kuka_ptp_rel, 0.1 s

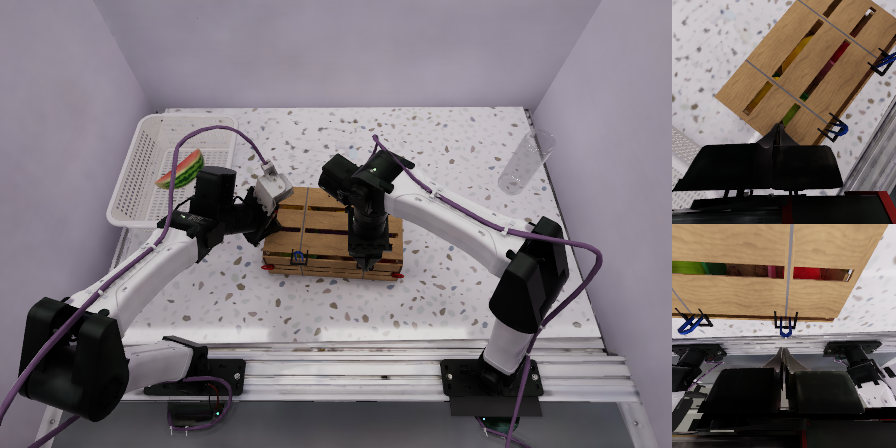R joints 50 104 95 -79 2 50, 193 -44 150, 6 0 -100, -2 -100 0, 0. L joints -16 73 44 -15 29 26, 296 143 121, 47 -64 -61, -81 -58 -1, 0. Camera -118 14 850, 50 0 -87, 0 -100 0

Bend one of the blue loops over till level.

R: PTP_REL {A1 -0.76, A2 0.60, A3 0.30, A4 0.32, A5 -0.03, A6 -0.76}
